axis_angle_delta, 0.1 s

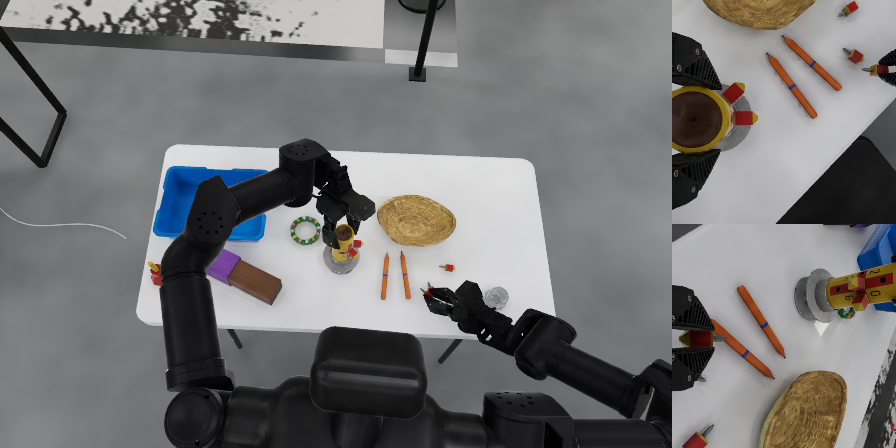R 374 -205 85, 48 53 -70, 74 -67 0, 16. L 484 45 176, -17 -19 -97, -75 66 1, 56. Camera -26 35 1298, 44 3 -90, 9 -100 1

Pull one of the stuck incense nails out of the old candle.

right position: -0.9 -2.4 -1.3; rotation: -0.45 0.28 -0.85 1.0; gripper: 0.0
left gripper: 4.3
